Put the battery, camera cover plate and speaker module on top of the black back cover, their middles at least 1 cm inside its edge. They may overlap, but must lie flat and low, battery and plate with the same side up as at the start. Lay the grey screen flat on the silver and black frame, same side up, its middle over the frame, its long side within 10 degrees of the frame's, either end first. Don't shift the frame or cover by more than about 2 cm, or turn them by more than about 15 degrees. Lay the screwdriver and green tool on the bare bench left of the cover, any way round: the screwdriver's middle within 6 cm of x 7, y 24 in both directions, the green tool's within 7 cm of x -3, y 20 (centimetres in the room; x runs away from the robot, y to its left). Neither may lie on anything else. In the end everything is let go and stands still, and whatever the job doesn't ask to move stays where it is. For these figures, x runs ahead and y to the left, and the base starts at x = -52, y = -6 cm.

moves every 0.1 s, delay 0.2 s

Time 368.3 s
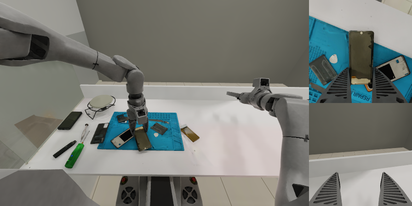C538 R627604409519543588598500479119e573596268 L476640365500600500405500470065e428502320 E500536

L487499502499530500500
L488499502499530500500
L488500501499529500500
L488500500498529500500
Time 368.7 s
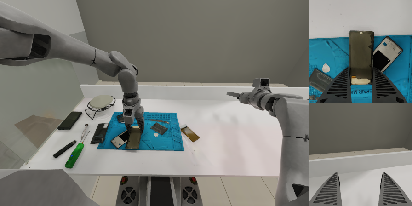C538 R627604409519543588598500479119e573596268 L471640367500600501401500512065e429502320 E500536

L488501500498529500500
L487502499498529500500e495505500
L492504497498519500500
L495505494498510500500
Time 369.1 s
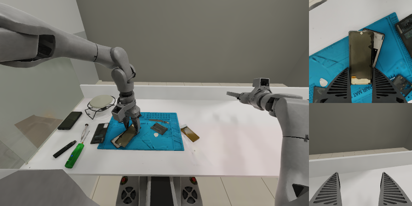C538 R627604409519543588598500479119e573596268 L465640370500600502415499552065e430503321 E500536

L499504496499506500500
L499503498499505499500
L499502498500505499500e506492500
L499502498500504500500e508490500
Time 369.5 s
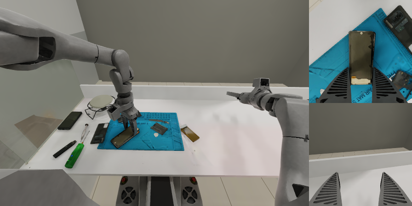C538 R627604409519543588598500479119e573596268 L463642369500600500424500565065e430504321 E500536

L505497504501503499500
L505498504500503499500
L501501502
L501502501
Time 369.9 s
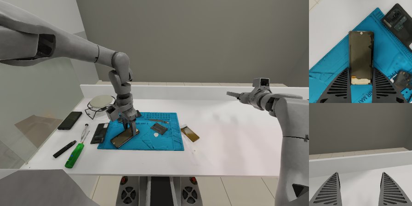C538 R627604409519543588598500479119e573596268 L462643368500600500428500569065e431502321 E500536

L500502500
L501502501e506496500
L501501501e506495500
L505498502
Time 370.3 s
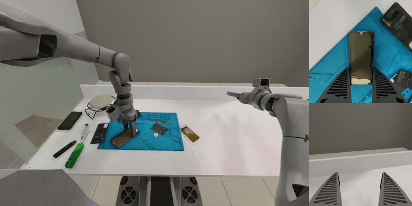C538 R627604409519543588598500479119e573596268 L462644369500600499429500570065e432502321 E500536

L505498501
L504499499
L503499499
hold
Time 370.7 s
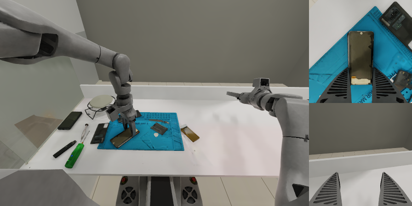C538 R627604409519543588598500479119e573596268 L462644369500600500429500570065e433501321 E500536

hold
hold
hold
L500500500500500500514
L500500500500500500508
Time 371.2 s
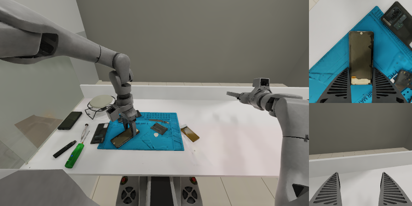C538 R627604409519543588598500479119e573596268 L463644369500600500428500570065e433501321 E500536

L504491501500495500500
L508482502500490500500
L513483506500481501500
L518488507500474501500
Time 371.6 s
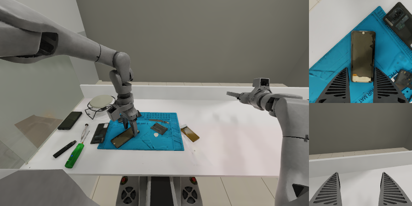C538 R627604409519543588598500479119e573596268 L464642369501600500425501566074e434501321 E500536

L521494508500471501500
L521497510501471501500
L523499511501471501500
L523499510501471501500
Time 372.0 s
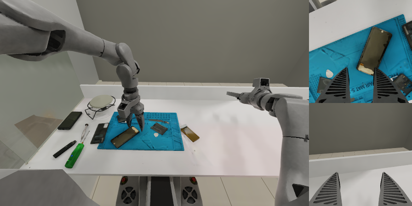C538 R627604409519543588598500479119e573596268 L473637371501600499406501534073e439500322 E500536

L522500510501471501500
L522501508501471501500
L523502507500471500500
L524503507500471500500
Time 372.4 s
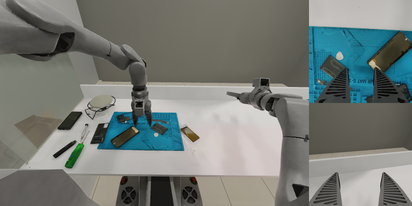C538 R627604409519543588598500479119e573596268 L482636374500600500400500492073e444501322 E500536

L524504507500471500500
L524504507500471501500
L523506506500471501500
L524508507500471500500
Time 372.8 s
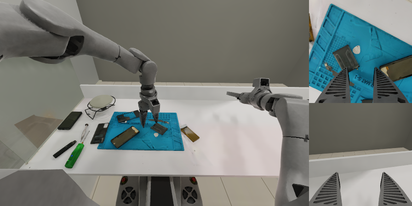C538 R627604409519543588598500479119e573596268 L492636377501600500412500452073e449503323 E500536

L519513505500476500500
L514517503500482501500
L508512500500491501500
L504505499
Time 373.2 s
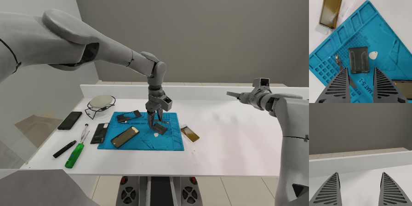C538 R627604409519543588598500479119e573596268 L500639380500600500435500424073e455507323 E500536

hold
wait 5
L500503500
L500505500
L501506500
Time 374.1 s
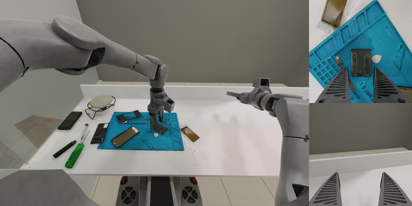C538 R627604409519543588598500479119e573596268 L502642380500600500439500421073e458509323 E500536

L500506500
L500504500
L499503501
L499504502
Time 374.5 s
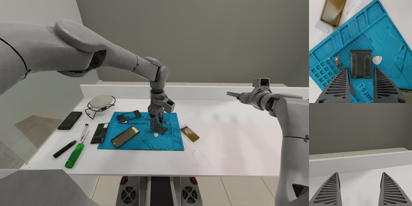C538 R627604409519543588598500479119e573596268 L502643380500600500439500420073e459511323 E500536

L499505501
L499504501
L499503501
L499502502500500500495e505498499
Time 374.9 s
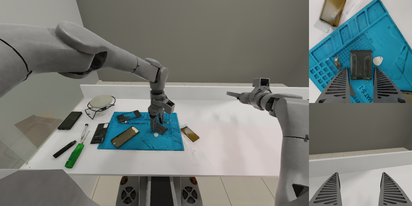C538 R627604409519543588598500479119e573596268 L502645380500600500440500420073e459512323 E500536

L498502502500500500495e505498499
L499499501501501500491
L499500500501501500491
L499500500500500500491
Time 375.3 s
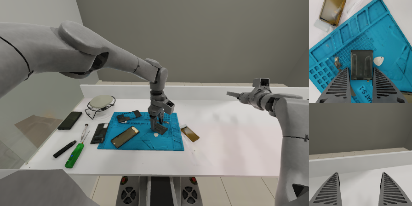C538 R627604409519543588598500479119e573596268 L502645380500600500440500420067e460512323 E500536

L499500502500500500493
L499500501500500500495
L500501498500501500495
L500501499500501500506
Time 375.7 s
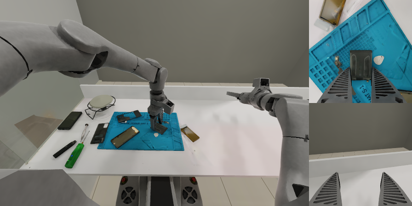C538 R627604409519543588598500479119e573596268 L502645381500600500440501420059e460511323 E500536

hold
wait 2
L497491500
L495483500
L478479503500506500500
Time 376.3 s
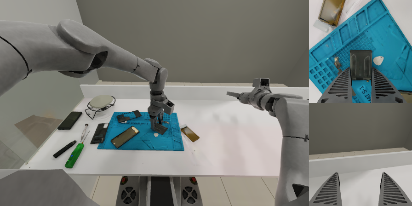C538 R627604409519543588598500479119e573596268 L502645380500600500439500421059e459510323 E500536

L463480504500510500500
L445486505501515501500
L438491506501517500500
L434494505500518499500
